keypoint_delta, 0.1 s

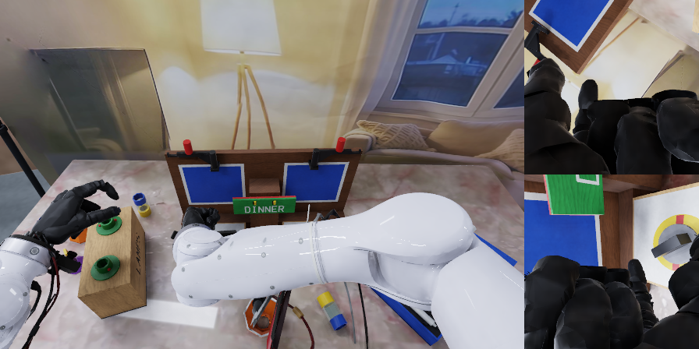R -106 588 389, 41 88 23, 49 0 -87, 48, tips -26 -121 183, -21 -182 187, -18 -134 104, -4 -136 98, 14 -135 95. L -302 451 379, 92 -1 38, -38 0 92, 23, tips 11 137 194, 11 171 182, 1 131 108, 14 131 99, 30 132 94. Camera 723, 0 70 71, 100 0 0

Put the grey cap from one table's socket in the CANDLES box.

R492506496499497507507497501t500500500i500500500 L500500500498500504502500496t500500500i500500500
